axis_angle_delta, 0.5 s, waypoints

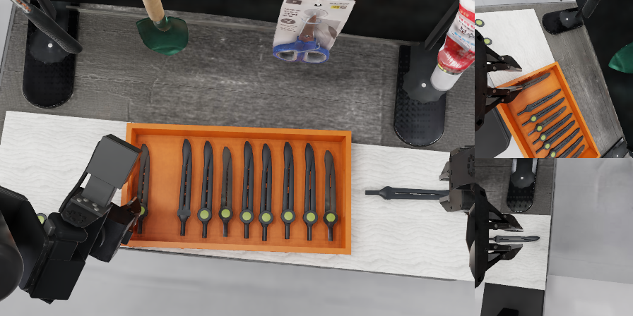R 468 -309 65, 6 -1 -100, -100 -6 -6, 26. L 405 153 86, 41 -9 -91, -38 -92 -9, 30. Camera 298 -21 950, 21 2 -98, 9 -100 0

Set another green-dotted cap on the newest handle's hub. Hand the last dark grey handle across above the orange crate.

right position: 0.0 -0.1 0.0; gripper: 2.5
left position: -2.3 10.9 -1.1; rotation: 0.30 0.59 -0.74 31.4; gripper: 3.1
